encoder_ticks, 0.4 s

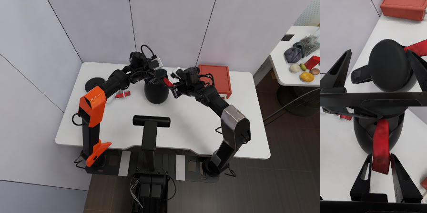R joints 36 97 -91 31 7 -7, 333 -68 225, 55 54 -64, 70 -71 0, 29. L joints -38 111 -108 23 -5 33, 409 8 258, 64 -60 -48, -77 -47 -42, 93. Camera -181 -24 961, 47 2 -88, 7 -100 2
2457,3156,1018,2401,2123,1972,29,1621,3305,818,2311,1993,2428,93

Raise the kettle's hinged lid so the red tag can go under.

2462,3175,1017,2390,2120,1976,0,1602,3295,839,2302,2006,2421,94
